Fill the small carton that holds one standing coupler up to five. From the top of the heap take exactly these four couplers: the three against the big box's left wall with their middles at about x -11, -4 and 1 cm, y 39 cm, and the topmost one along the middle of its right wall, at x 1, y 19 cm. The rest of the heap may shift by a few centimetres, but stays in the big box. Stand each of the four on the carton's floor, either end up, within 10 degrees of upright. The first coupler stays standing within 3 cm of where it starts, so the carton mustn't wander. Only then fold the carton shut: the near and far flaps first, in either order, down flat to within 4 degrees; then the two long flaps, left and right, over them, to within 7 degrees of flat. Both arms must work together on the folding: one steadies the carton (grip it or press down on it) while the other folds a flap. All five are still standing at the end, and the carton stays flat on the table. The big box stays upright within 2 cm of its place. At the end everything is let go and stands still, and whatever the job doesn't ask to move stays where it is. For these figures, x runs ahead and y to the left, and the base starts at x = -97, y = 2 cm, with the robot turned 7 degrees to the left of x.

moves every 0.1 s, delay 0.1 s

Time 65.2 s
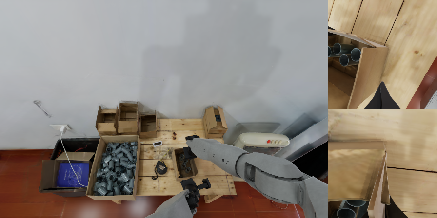C554 R545757343504600502599496514004e585629274 L541747303519583552541542419000e455652215 E500553

R501503496 L502496520e508500509
R501503496 L501494526e509499513
R501503497 L500494528
R501502497 L498500527
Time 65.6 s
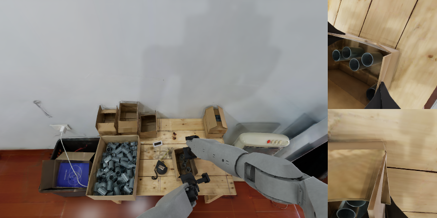C554 R545757343504600502599496514003e585629274 L540746311518583552540542419000e457652219 E500553

R501502497 L498505527
R500502497 L498511523
R499502497 L499515520
R500502497 L501514513
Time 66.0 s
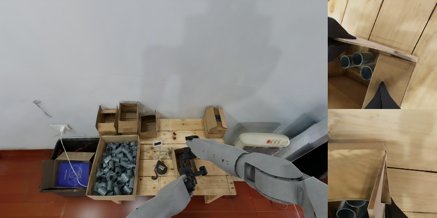C554 R545757343504600502599495514003e585629274 L538750320518583553540543419000e460651226 E500553

R501502498 L501513506
R501502497 L502509501
R501502497 L502506498
R501502498 L502505497
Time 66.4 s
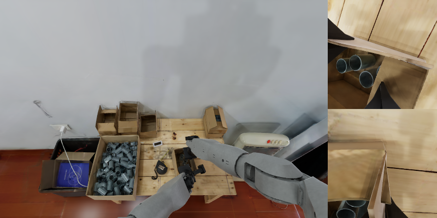C554 R546757343505600502599495514003e585629274 L538754323518583553540543419000e464650229 E500553

R500502497 L502505496
R501502497 L502505496
R501502498 L502505496
R501502497499500500514 L501505496
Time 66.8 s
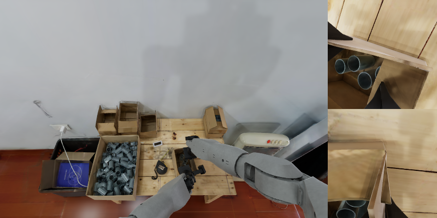C554 R546757343505600502599495514003e585629274 L538755323518582554540544420000e465650229 E500553

R501502497499500500509 L500504496
R502498498499500500514 L500504497
R500491504500500501507 L500503497
R501477509500500501505 L500503497
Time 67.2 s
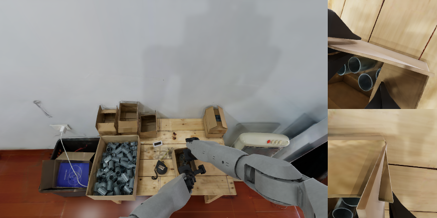C554 R546758340505600501599495515016e586629273 L539755323518582554540544420000e465650229 E500553

R505466512 L499503497
R505457517 L500502498
R505454520502500501500 L499502498
R497461526505500502495 L499502498
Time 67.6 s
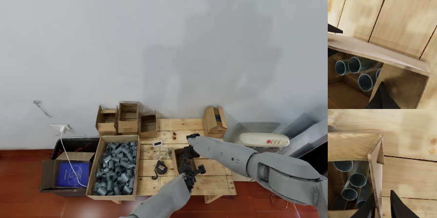C554 R547747341505600500599495515018e595627274 L539755323518582554540544420000e465650229 E500553

R489471530508500504495 L500502498
R477482537511500506490 L500502499
R469489540513500507493 L500502498
R473498534510501505491 L499502498
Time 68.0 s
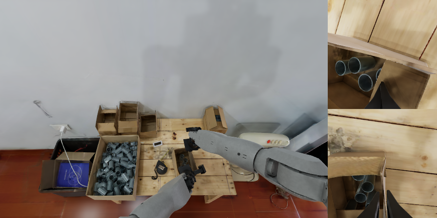C554 R542739352499599511599499514007e599624276 L539755323518582554540544420000e465650229 E500553

R478504526507500504500 L499501498
R489512514504500502500 L499501498
R496516505 L500501499
R500511495 L501501498
